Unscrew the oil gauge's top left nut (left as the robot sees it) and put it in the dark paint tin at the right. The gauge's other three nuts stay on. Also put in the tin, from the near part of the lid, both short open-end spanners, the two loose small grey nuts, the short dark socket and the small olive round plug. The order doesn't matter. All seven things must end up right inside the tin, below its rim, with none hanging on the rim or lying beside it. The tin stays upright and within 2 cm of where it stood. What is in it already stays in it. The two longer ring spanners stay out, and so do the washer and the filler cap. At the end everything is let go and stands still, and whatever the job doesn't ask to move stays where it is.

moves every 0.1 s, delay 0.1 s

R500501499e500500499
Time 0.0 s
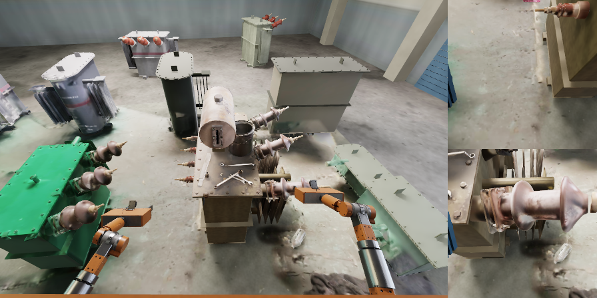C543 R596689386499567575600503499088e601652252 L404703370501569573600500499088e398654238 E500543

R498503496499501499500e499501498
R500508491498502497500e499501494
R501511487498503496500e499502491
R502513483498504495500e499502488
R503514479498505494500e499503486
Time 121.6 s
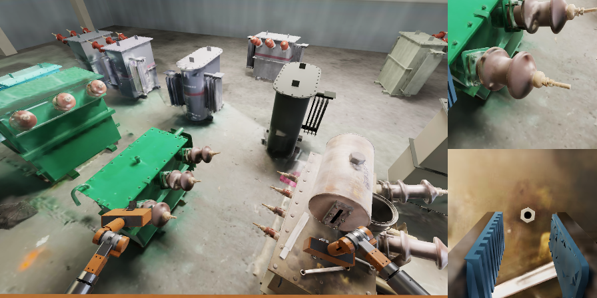C543 R605733329508597523593501462027e639645247 L406705370500569573600500500088e400656237 E500543

R501511502499501499500
R500511502
R499510503
R501509502
R501508502
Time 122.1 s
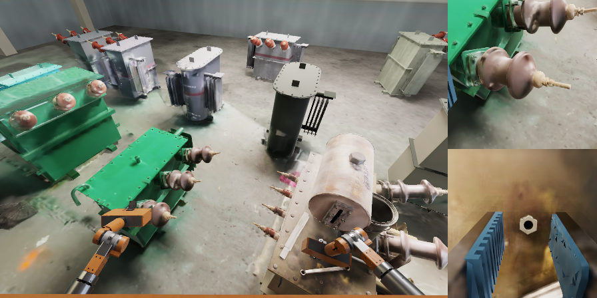C543 R605739330509597522592500461027e636646248 L406705370500569573600500500088e400656237 E500543

R501507501
R500505501
R500504501
R500503501
hold
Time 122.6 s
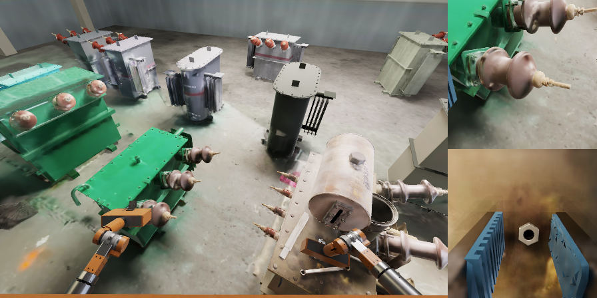C543 R605742330509597522592500461027e635646249 L406705370500569573600500500088e400656237 E500543

hold
R500500500500500500473
R500500500500500500473
R500500500500500500483
R500500500500500500489
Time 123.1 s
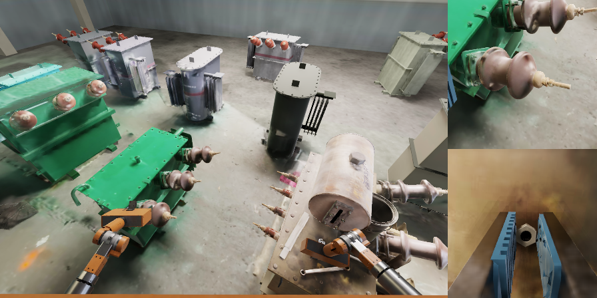C543 R605742330509597522592500461013e635646249 L406705370500569573600500500088e400656237 E500543

R500500500500500500489
R500500500500500500489
R500495500
R500490500
R500488500
R501487500
R501487500
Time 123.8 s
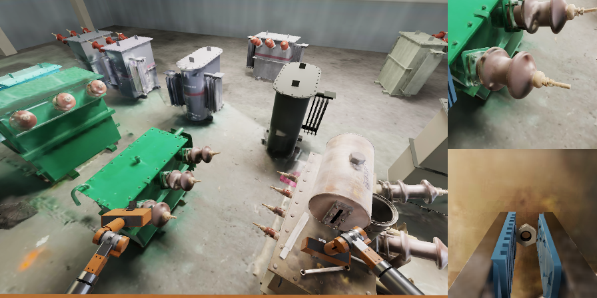C543 R605738331509597522592500462013e636646249 L406705370500569573600500500088e400656237 E500543

R500488501
R500494501
hold
hold
hold
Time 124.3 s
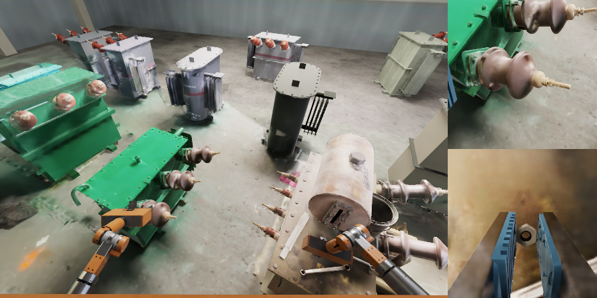C543 R605734331509597522592500462013e638645249 L406705370500569573600500500088e400656237 E500543

R502499499500499500490e503499498
R506498497500497501490e508496497
R513497495499493501490e515493495
R520494493499490500490e520489493
R524491491499489500490e525485491
R528489488498487500490e530481489
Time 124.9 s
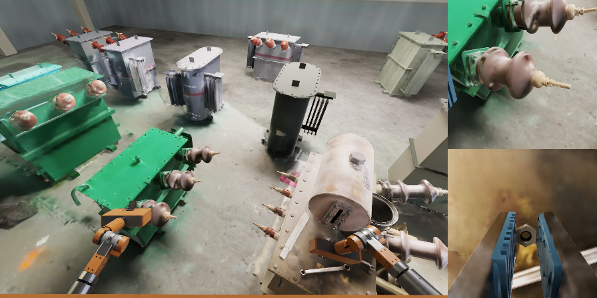C543 R611732329505597522596501473013e645641246 L406705370500569573600500500088e400656237 E500543

R532486487499484500490e533477487
R533483486500483500490e535473485
R535479484499482500490e536469485
R535476483499481500490e535466484
R534473483501482500490e534463483
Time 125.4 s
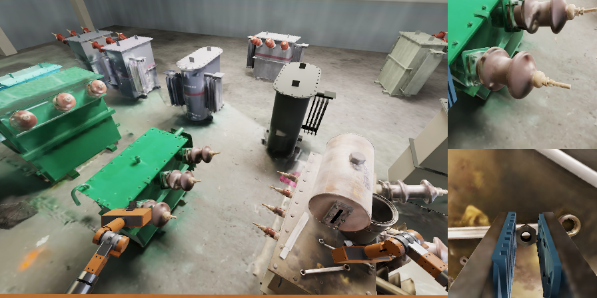C543 R626722321496598520600503505013e663627239 L406705370500569573600500500088e400656237 E500543

R532471482501482500490e532460483
R530470483501482499490e528460484
R527469484501482499490e525459485
R524469485501484500490e522459486
R521470486502486500490e519461486
